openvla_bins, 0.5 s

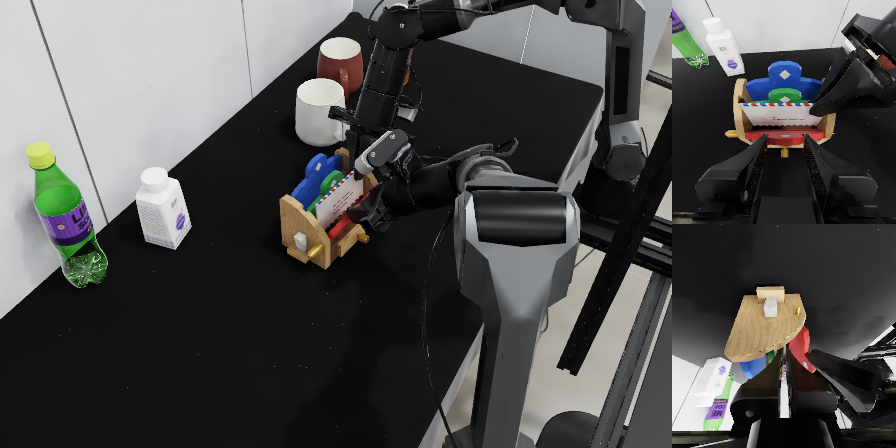R 35 -82 1035, -26 90 34, 80 40 -45, 2. L 43 -29 995, -59 14 80, 61 -57 55, 44. Camera 787, 0 -70 -72

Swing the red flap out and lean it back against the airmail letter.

127 132 132 124 131 125 0 128 128 128 128 128 128 108
